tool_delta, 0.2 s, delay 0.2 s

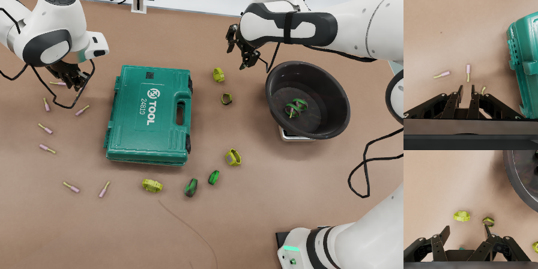R 265 713 648, -1 100 0, 53 0 -85, 78. L -266 782 510, 0 100 0, 95 0 -32, 23. Camera 851, 18 89 43, 98 -20 0

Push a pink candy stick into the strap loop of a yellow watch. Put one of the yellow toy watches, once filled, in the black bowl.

R485468549500501505499 L500500500500500500501
